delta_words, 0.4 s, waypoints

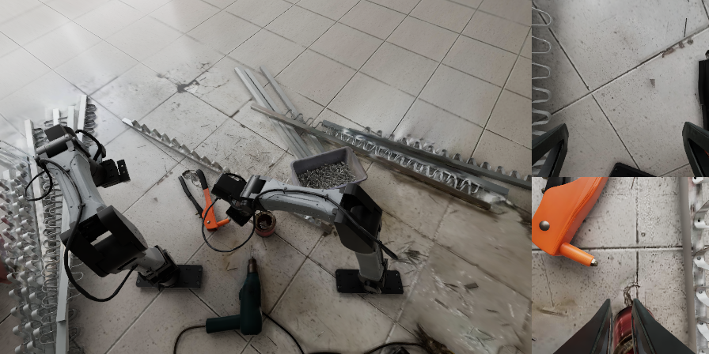R -83 821 348, -21 95 24, 62 -6 78, 20. L -469 718 393, -10 97 22, 91 0 41, 98. Camera 911, 0 87 50, 100 0 0

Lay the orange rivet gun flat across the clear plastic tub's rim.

R left 110 down 9 away 51 tipaway 16 cw 26 tipleft 14 open 2 L right 0 tipaway 0 open 1
